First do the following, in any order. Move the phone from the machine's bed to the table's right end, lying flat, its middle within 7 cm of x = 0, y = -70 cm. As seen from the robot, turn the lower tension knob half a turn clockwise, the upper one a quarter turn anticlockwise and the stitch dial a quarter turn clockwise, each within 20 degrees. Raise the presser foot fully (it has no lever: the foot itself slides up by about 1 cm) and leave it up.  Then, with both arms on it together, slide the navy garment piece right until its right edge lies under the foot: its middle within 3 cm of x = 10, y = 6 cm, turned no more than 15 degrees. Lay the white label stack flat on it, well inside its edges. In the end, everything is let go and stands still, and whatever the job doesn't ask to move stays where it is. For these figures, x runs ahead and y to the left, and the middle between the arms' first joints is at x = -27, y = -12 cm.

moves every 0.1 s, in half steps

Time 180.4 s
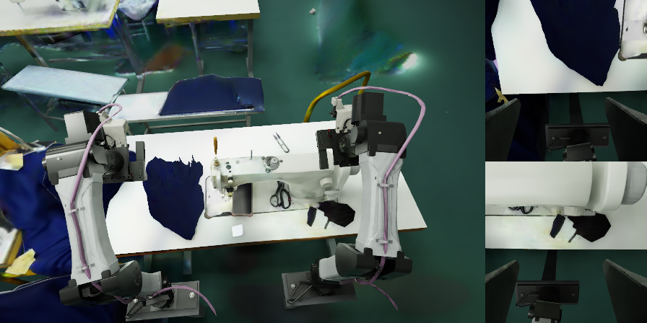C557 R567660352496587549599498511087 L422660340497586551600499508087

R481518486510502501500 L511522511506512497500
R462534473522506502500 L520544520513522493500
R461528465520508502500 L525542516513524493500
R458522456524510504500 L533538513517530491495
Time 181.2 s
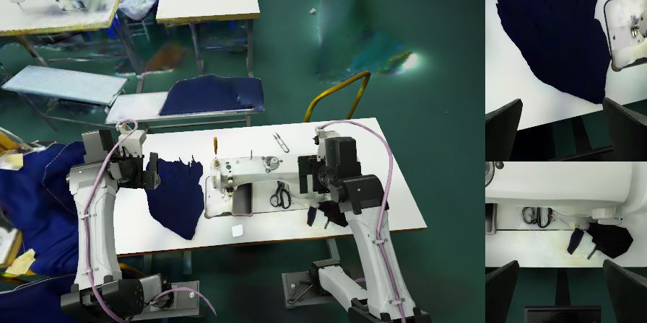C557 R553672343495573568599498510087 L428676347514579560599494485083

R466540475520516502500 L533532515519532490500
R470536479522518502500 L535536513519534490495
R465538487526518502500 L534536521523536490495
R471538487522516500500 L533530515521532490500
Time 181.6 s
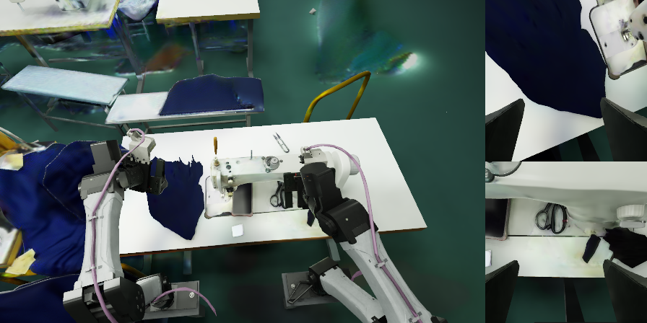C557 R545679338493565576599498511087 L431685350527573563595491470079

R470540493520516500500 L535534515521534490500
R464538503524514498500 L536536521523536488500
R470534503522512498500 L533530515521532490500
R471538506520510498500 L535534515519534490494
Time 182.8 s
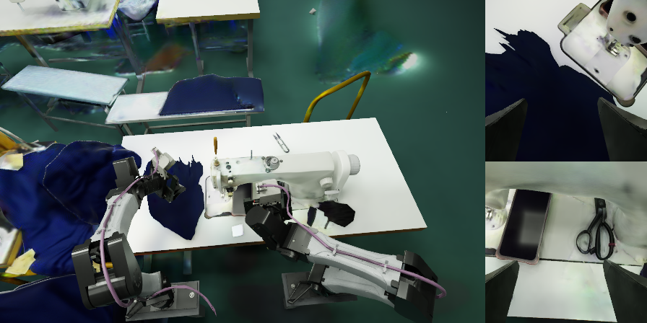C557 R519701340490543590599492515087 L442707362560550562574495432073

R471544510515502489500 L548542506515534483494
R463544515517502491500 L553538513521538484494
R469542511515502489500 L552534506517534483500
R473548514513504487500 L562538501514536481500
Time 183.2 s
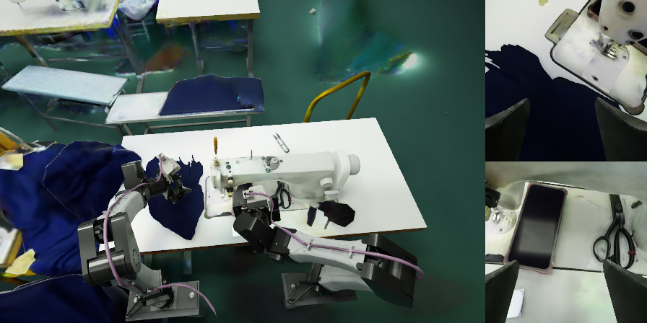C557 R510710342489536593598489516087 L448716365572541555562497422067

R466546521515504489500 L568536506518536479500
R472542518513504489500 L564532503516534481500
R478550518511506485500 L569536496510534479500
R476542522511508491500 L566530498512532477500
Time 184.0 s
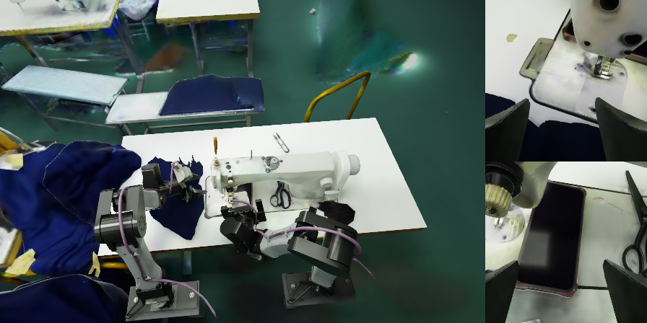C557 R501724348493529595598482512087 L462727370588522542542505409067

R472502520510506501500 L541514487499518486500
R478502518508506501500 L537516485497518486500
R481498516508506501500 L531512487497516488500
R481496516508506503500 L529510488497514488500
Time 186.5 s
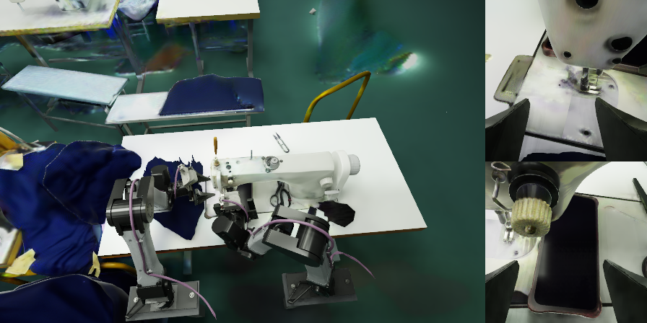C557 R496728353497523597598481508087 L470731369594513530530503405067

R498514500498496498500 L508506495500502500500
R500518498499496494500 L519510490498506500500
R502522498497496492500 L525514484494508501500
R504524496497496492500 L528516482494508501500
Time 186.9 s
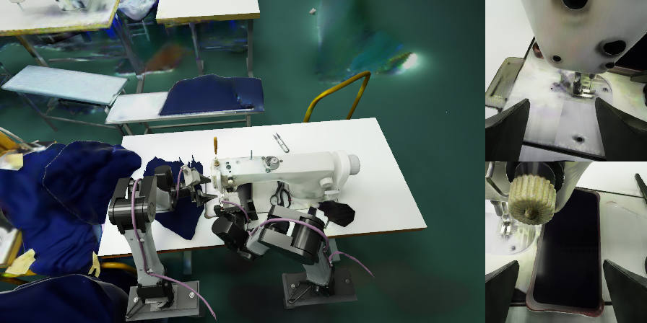C557 R496731352498524597597479508087 L473732367595513527527500404067

R502522496497496494500 L525514484498508500500
R504520496497496494500 L525514486500508500500
R512514497498498496500 L519516486498506500500
R520508496 L517514487496506502500
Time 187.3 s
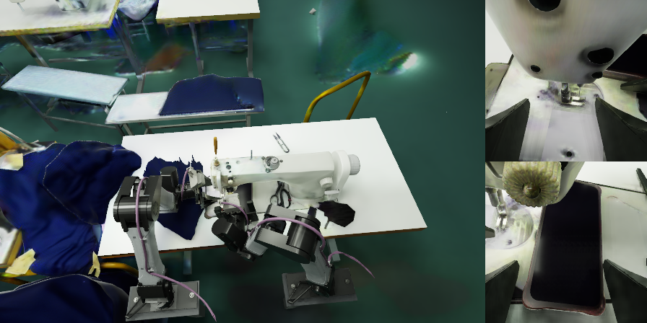C557 R497733352498525597597478508087 L477735366596513523523499403067

R531508493498500496500 L511512487
R543512490497502494500 L511510491
R537514491493506509500 L509510493500502500500
R537520491490508521500 L509514489498502500500
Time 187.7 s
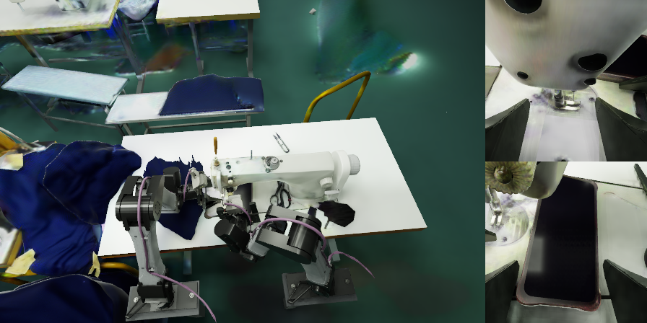C557 R499734351498526597598481507087 L479736365597514521521499402067

R535524491489510531500 L505514488
R531526493487510535500 L503510490
R527524492488508527500 L501506492
R522520500497504514500 L499506492496500502460
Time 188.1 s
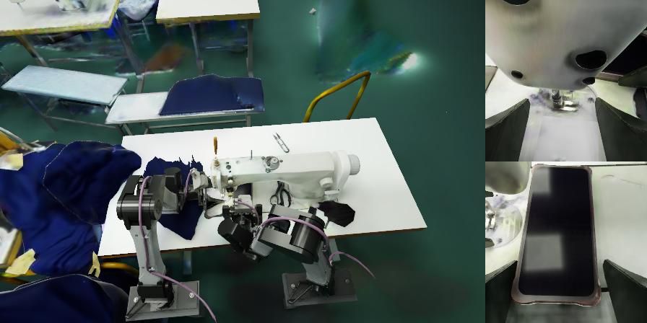C557 R500736351499528596600498501087 L480736364597514520520498402059

R518516506504500504500 L499506492496500502460
R517518511508500495500 L501504494498500502468
R521520508505498486500 L498506498500498502490
R526520502501498484500 L496506500500496502492
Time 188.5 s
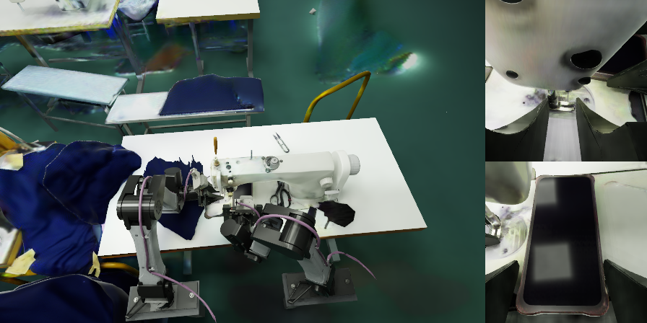C557 R499735353498522597600504501087 L480736363597513518519496402027

R526520498497498486500 L498506500500496502492
R524518496495500488500 L498506498500498502492
R524518496495500490500 L498506500
R524518498495500490500 L498504500
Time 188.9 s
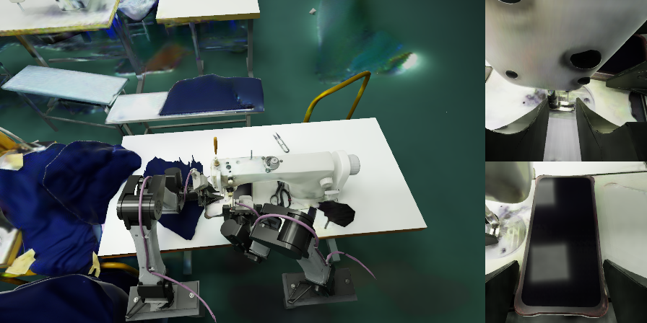C557 R499736353498522598600501501087 L480736363597513519519497402027

R524518496495500492500 L498504500
R518516496497500494500 L498504498
R516516495497500494500 L498504498
R512514497 L498504498
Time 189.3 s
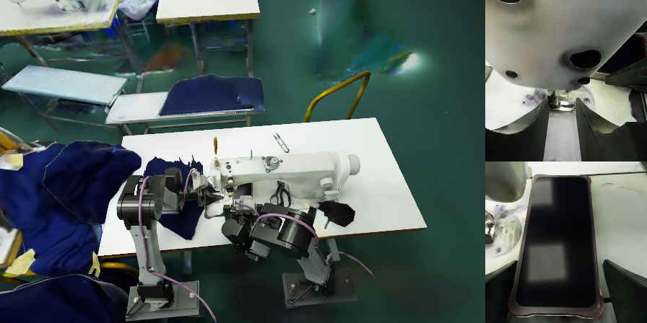C557 R500736353499522598600500501087 L480736363597513519519497402027

R512514497496500496500 L498504498
R514514495496500496500
R514514495496500496500 L498504498
R510512501496500496500 L498480504508498503490
R505510506 L499456512514498501490
R503508510496500496500 L499440516520498502490
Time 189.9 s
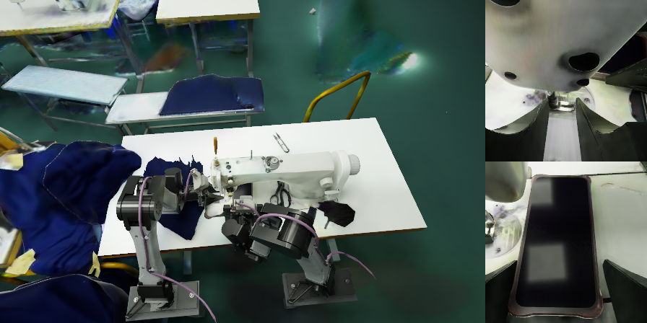C557 R500736353499522598600500501087 L480736363597514519520497402027

R499506514496500496500 L496426520524500500490
R499510508 L498420522526502498490
R498512500 L498422522528502498490
R498514496496496496460 L498430522526502498490
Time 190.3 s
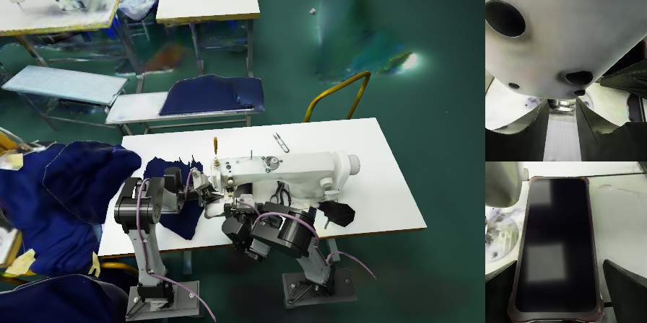C557 R501736354500522598600500500083 L480734363596515521522498402027

R498514496496496496460 L498430522526504498490
R496512496496496496460 L498430522526504496490
R496512496496496496460 L498430522526506496490
R498512496496496496460 L498432520526506496490
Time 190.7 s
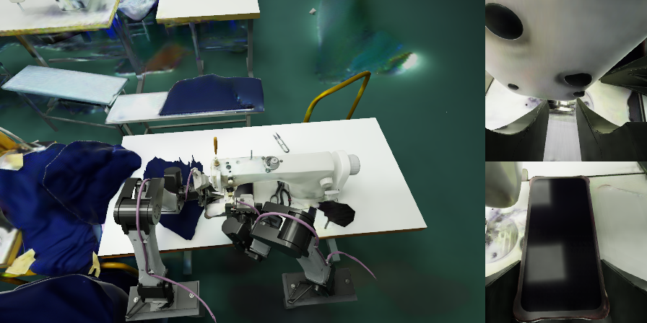C557 R501736355500522598600500500079 L480734363596516522523498403027

R498512496496496496490 L498446518520506496490
R498512496496496496490 L501464512514506495490
R496512496496496496490 L501470512512506495540
R498512496496496496490 L501476510512506495540
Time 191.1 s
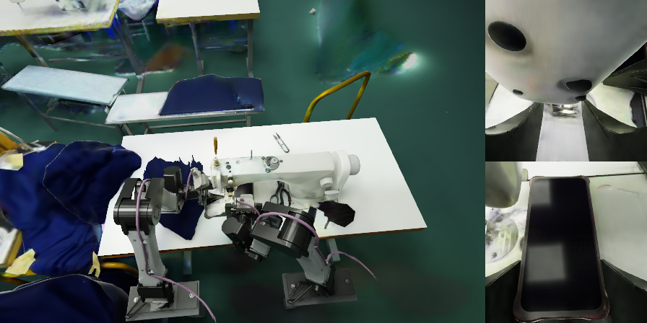C557 R501736355500522598600500500079 L480732365596515522522504402052

R501494492 L481482514506500495527
R503476490 L459498515496492496500
R503458488498496500490 L436494523496486496500
R501446488 L432488524498484496500
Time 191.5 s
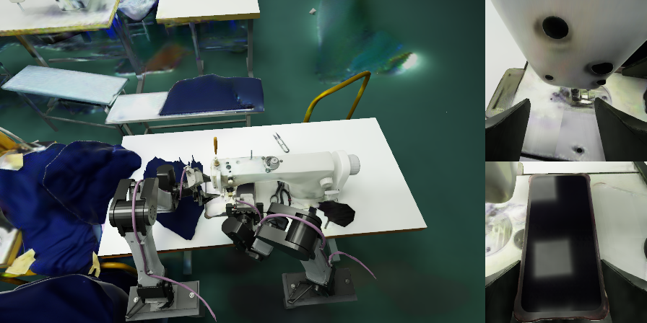C557 R503735353501526597600494501079 L474730368595513529528507404066

R495448494505498508490 L450488518498488498500
R490432497507500513490 L463472515504492498500
R490420497509500515490 L467458515508494499500
R488414501512502519490 L473466512506496499500
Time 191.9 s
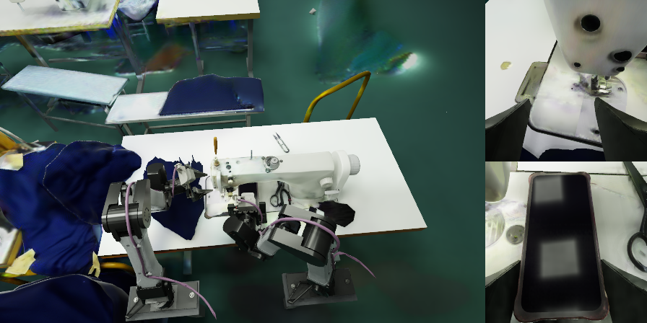C557 R505731351501528596600491502079 L467725372593512535534513407066

R484420503512502519490 L484484505
R486436501511502515490 L496500500494502496500
R486438501511502515490 L498506496492502495500
R484434501513502517490 L498506496492502495500
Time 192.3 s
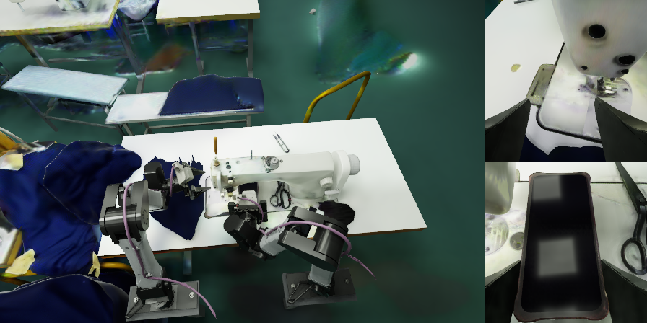C557 R506728351500528596600492502079 L466723372593512536534515407066

R484434501511502517490 L498506496492502495500
R484442501511502517490 L496506498492502495500
R482446502513502517490 L496508500492500497500
R480450502513502517490 L498510498494500497500
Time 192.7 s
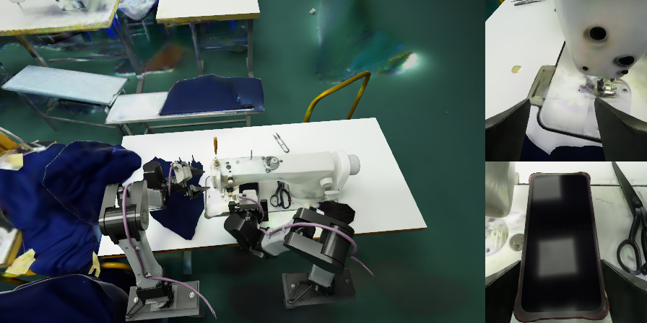C557 R506726351501528596600491502079 L466722372593511535534514407066

R480450502513502517490 L500512496494500499500
R480450502513502517490 L500512496
R480450502513502517490 L500510498
R486456503511504515490 L500506500
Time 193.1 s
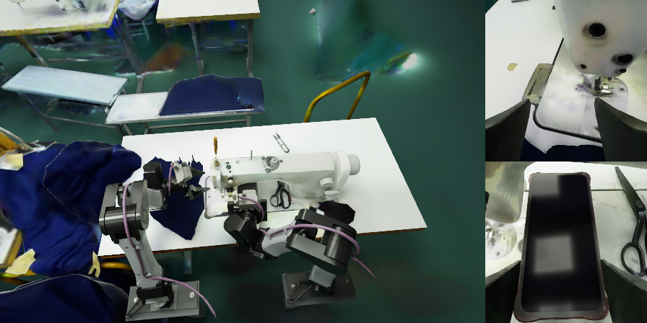C557 R505723351499526597600495503079 L466723372593511535534511407066

R492470505507504509490
R494482505503504506490
R492488503
R492490503
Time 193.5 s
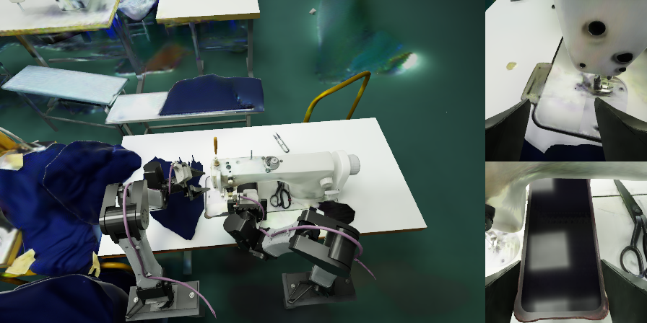C557 R504721351500523597600498500079 L466723372593511535534511406066

R494494501
hold
hold
hold
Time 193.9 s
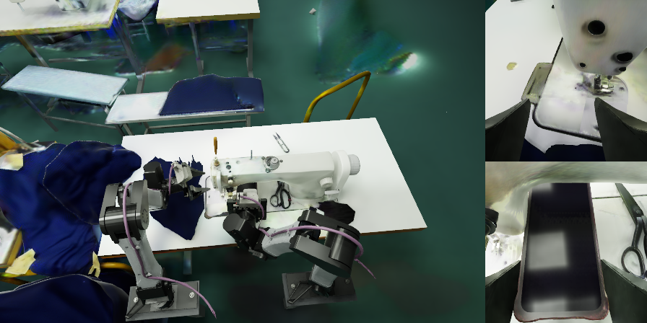C557 R504720351500523597600499500079 L466724372593511535534512407066

hold
R516490477492506501490 L497494490492492497495
R532480455484512501490 L496488478486484495495
R539464445485518513490 L493486465479478492500
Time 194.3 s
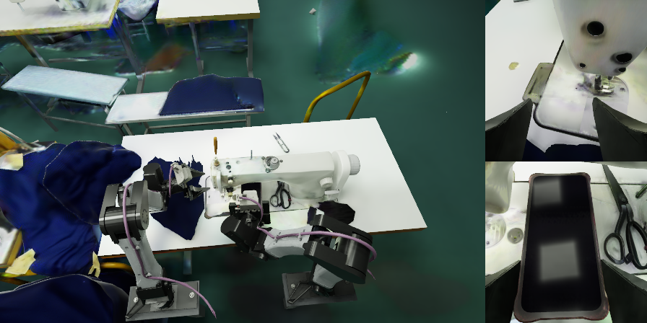C557 R509720345504533594599488500079 L466723371592511537536511407062

R534452449490526527490 L492482457471472489495
R534454449489530529490 L489474461471470489495
R534460451491532529490 L489474461471470489500
R532464453493534532490 L489476463473468488500
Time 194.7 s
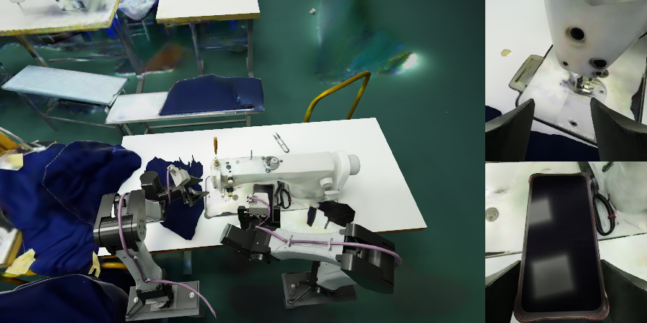C557 R518713334515543589599487489079 L465721364588513547547498412058

R536468453491534531490 L491476463475468488500
R534476457491534529490 L493480465473468486500
R541484461490534527490 L495478467473468484493
R553490464490536523490 L499478468475466482493
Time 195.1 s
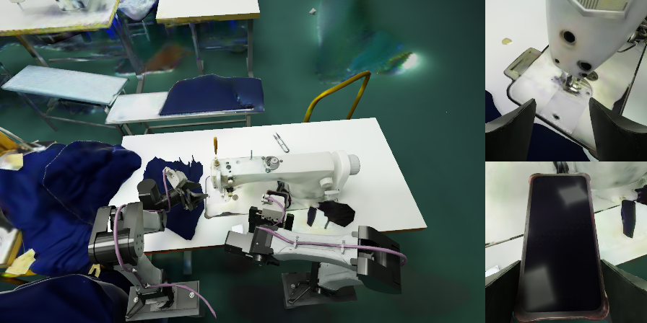C557 R527708326526551582596493474079 L464718359581514557559486420053

R555496469490532519490 L503482470477468482500
R560500479491534517490 L504484472478468480500
R570504484491536511490 L511484471478468478500
R573506488490534505490 L512484473480470478500
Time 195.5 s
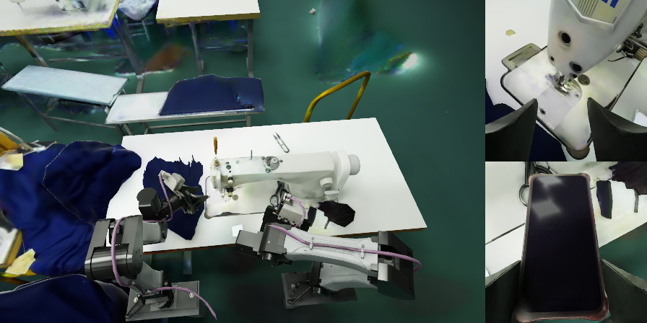C557 R536706322533558574591501459079 L464715355573513567568474431051

R583512493492534501490 L512484475482470476500
R595518494492534495490 L512484477482468476500
R603522493491532489490 L512488477482468476500
R605526493491530485490 L514484479486468475500
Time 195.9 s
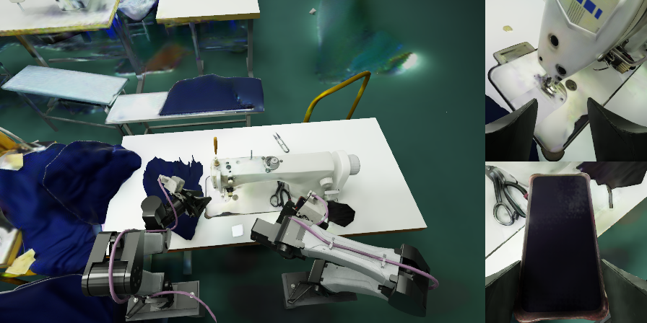C557 R548705322542562566581507442079 L468713352566512574572463441051

R607526495492530481490 L512486481486466475500
R607526495492528477490 L510488481484466475500
R605526495492526473490 L508486483486464473500
R604524499496524472490 L508488483486462471500
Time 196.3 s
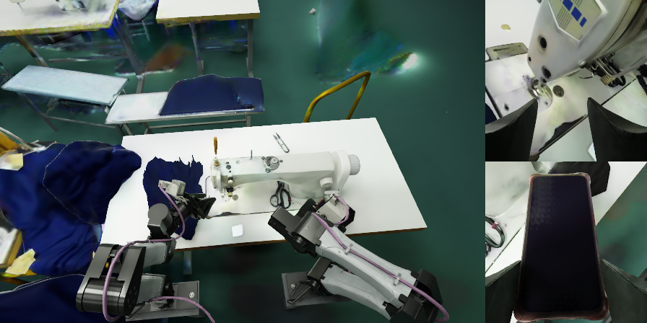C557 R562707323554562557568508427079 L472710349558510581574452453051

R600522499497522468490 L506494482486464473500
R604520499495520465490 L501488484488462473500
R608522501493520463490 L499488486488462473500
R609522495489518461490 L497490484488462473500
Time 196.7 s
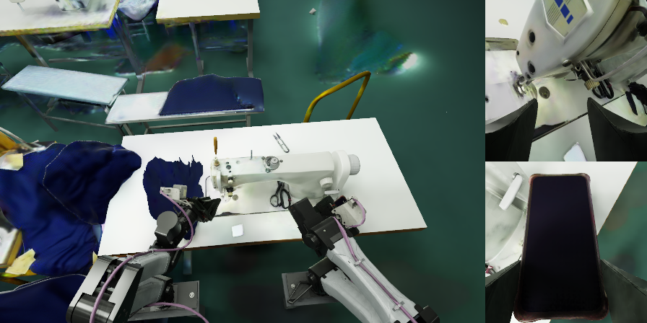C557 R575708327565554553555515418079 L476708346548509587574442465051

R607530493481514458490 L495494486488462473500
R605536495479512460490 L495496486488460471500
R601542493475510462490 L493496487488460471500
R595552494469506465490 L491498487488460471500
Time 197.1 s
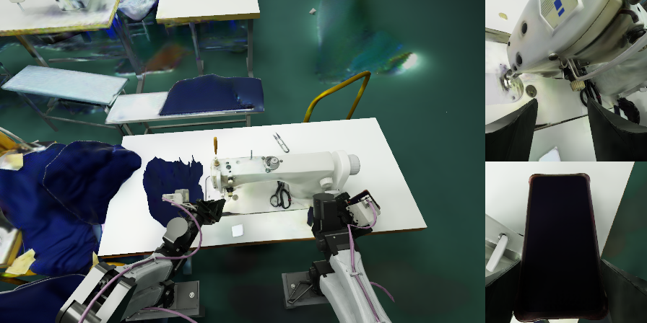C557 R589708331576541550546519413079 L480707344540509591571434476051

R582562501466502471490 L489496489491460469500
R574568506466498477490 L489496489491462469500
R565578512465494481490 L491498493493462469500
R563582517469492485490 L492496495495462467500
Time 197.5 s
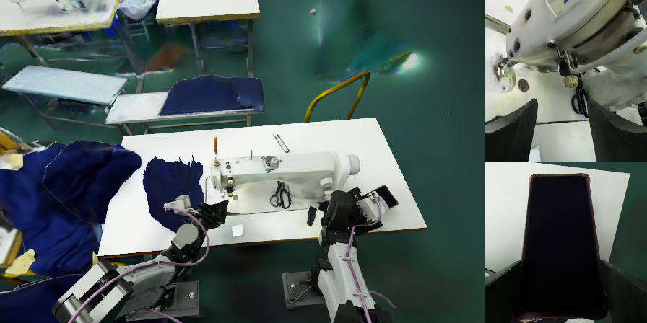C557 R603710337585528544542515410079 L482707342528510595566425488051

R557582519473490488490 L494494497495464467500
R555584519475490490490 L496492502497464464500
R554584521477490492490 L502484504501466460500
R552580525479490492490 L504490504501468462500
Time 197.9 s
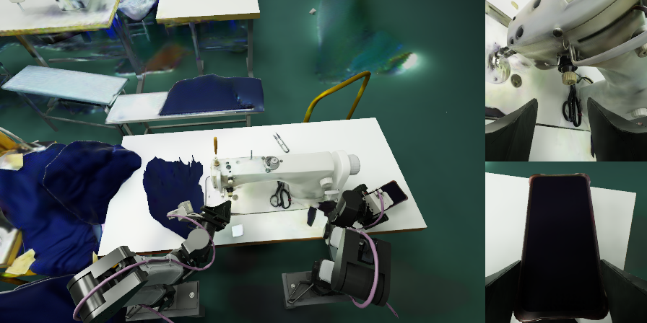C557 R616717344588520543541511410079 L485708341516510598555416499051

R550580526480490494490 L504494504501468462500
R550568530487490493490 L503494506503470462500
R547554534491490493490 L501494506503472464500
R534544525490490495490 L498494504503478470500
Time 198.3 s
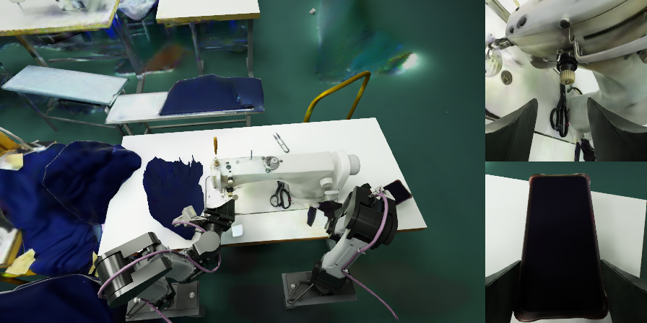C557 R625725350589516543542508410079 L488709342507509599543410505051

R517548511486492501490 L501494510505476464500
R506548501484492503490 L507494517505474460500
R502542496486494503490 L505500514503478466500
R501538492488494503490 L495492514504482472500
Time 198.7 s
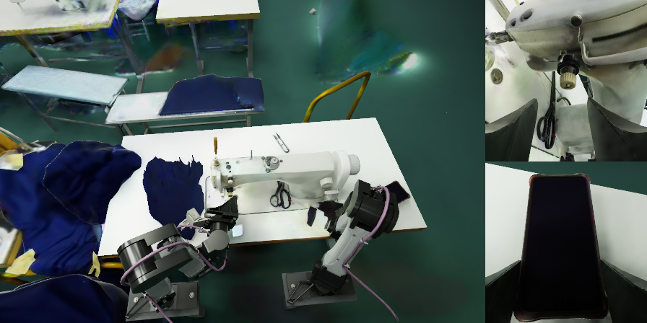C557 R627730351588519543543504410079 L490710345499507600529405507051

R501532492490494503490 L491488515504486476500
R499532492490494503490 L491490515504490482500
R499530492490494505490 L491490515503492484500
R497530492490494505490 L489494517503492486500
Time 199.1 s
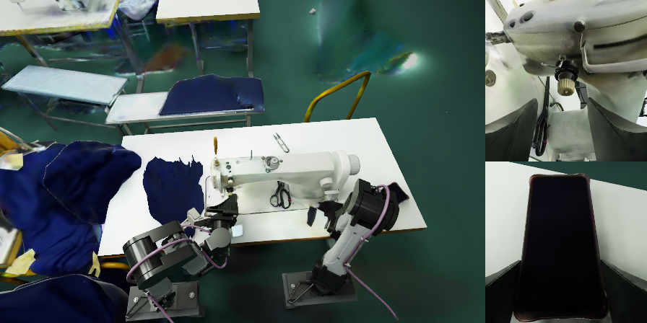C557 R627732351588520543543503410079 L490710347496507600523403508051

R497532490490496505490 L492492519503492486500
R497532490490496505490 L495492516503494488500
R497530490490496505490 L495492508503496490500
R499526490490496503490 L494494501503496492500
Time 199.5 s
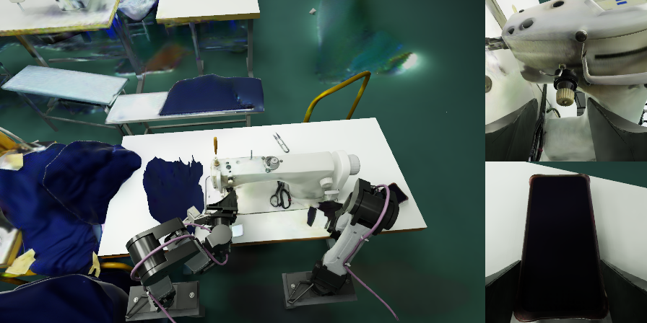C557 R626733351588521543543502410079 L490709350493506600521402508051

R499524490492496503490 L494494501503498492500
R499524490492496503490 L494492499503498492500
R499524490492496503490 L494492499501498492500
R499518492494496501490 L496494500
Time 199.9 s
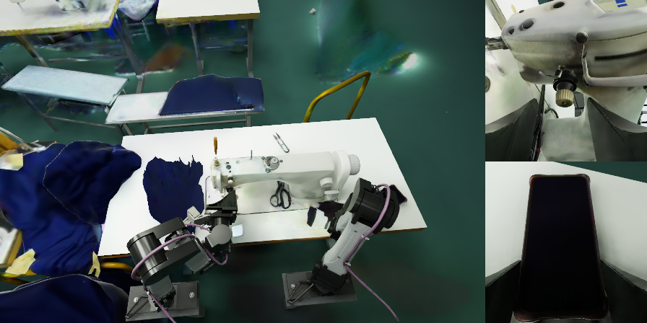C557 R627735350587523543544501410079 L490709350493506600519402507051

R497510494 L496494500
R496506496 L496492500
R497506494 L496492500
R497506494 L498496498
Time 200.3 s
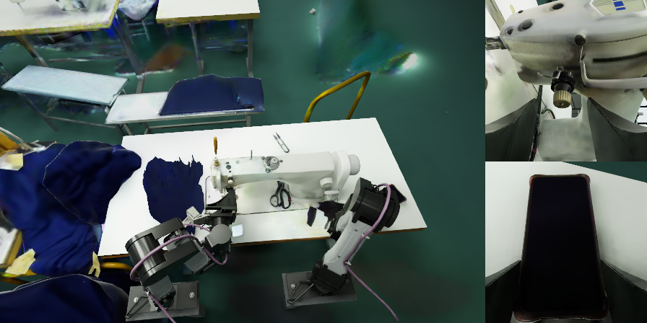C557 R627735350587523544545500411079 L490709350493506600517402507051

R497504494
R499504494 L498504498
L498504498
hold
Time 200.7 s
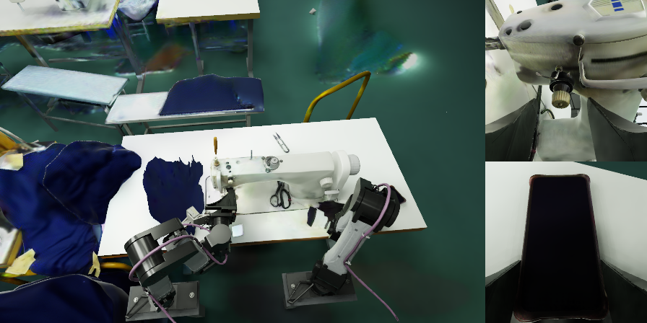C557 R626736349587523544545500411079 L490708350493506600516402507051

hold
hold
hold
hold
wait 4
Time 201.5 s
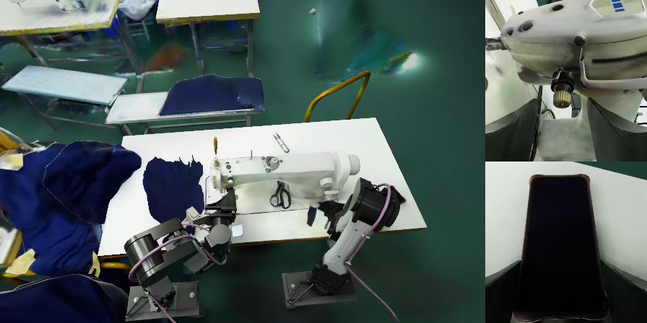C557 R626736349587523544545500411079 L489708350493506600517402507051

R500500500500500500514 L500500500500500500460
R500500500500500500509 L500500500500500500460
R500500500500500500508 L500500500500500500475
R498504498 L500502500500500502491
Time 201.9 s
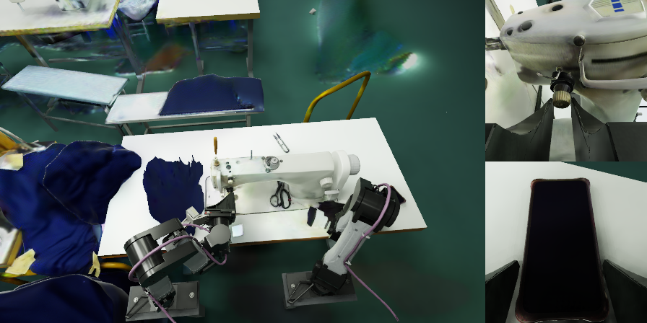C557 R626735350587522544545501411087 L489708350493506600516402507018

R498504498 L500502500500500502491
R498504498 L500502500500500502491
R498504498
hold
R501476506506500499500 L500502500496502548490
R505446512515500493500 L500502500492504594490
